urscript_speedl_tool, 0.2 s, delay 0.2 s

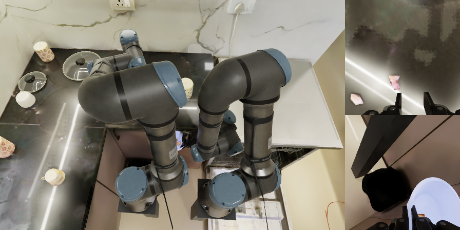R 61 1035 401, -62 77 -14, -73 -49 47, 7. L -175 886 695, 0 100 0, -85 0 -53, 33. Camera 977, 0 87 50, 100 -1 0

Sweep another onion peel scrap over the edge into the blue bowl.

speedl(in_tool([0.000, 0.000, 0.000, 0.00, 0.00, 0.00]), a=5) # right
rq_move(255) # right
speedl(in_tool([-0.009, -0.008, 0.040, 0.00, 0.00, 0.00]), a=5) # left
rq_move(159) # left
